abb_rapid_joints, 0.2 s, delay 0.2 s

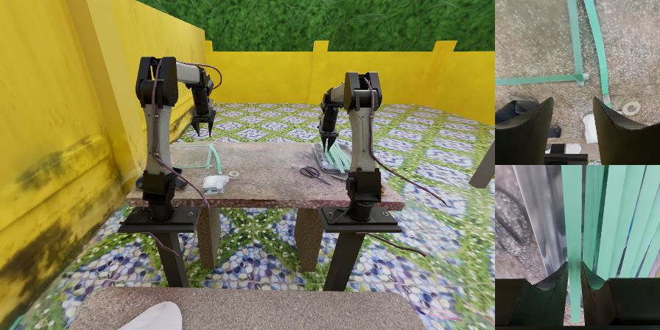R joints -4 125 103 -58 3 4, 426 -343 55, 17 -6 -98, -14 -99 4, 14. L joints -11 107 98 -62 -4 -10, 388 236 150, 32 0 -95, -1 -100 -1, 46. Camera -501 42 469, 88 0 -48, 0 -100 0
T_ROB_R: MoveAbsJ [-3.9,124.9,103.0,-58.2,2.8,3.9], vmax, fine, tool0;
T_ROB_R: g_MoveTo 14.1;
T_ROB_L: MoveAbsJ [-11.4,107.5,98.1,-62.1,-4.1,-10.2], vmax, fine, tool0;
T_ROB_L: g_MoveTo 46.0;

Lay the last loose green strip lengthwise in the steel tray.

T_ROB_R: MoveAbsJ [-5.3,126.1,104.7,-56.7,0.8,1.1], vmax, fine, tool0;
T_ROB_R: g_MoveTo 28.6;
T_ROB_L: g_MoveTo 46.1;
